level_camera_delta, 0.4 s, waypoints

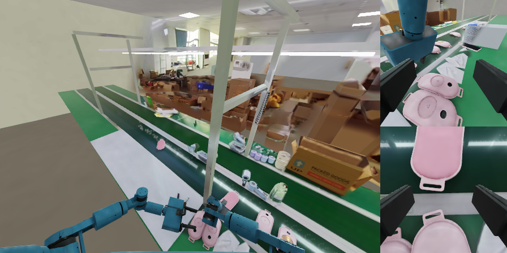R 218 890 462, 34 88 34, 72 -1 -70, 71. L 27 764 351, 96 24 -12, -13 6 -99, 68. Base. Camera 949, 0 50 87, 100 -1 0

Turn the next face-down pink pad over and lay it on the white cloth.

R503518509501502500501 L500500500500500500499 B500500500
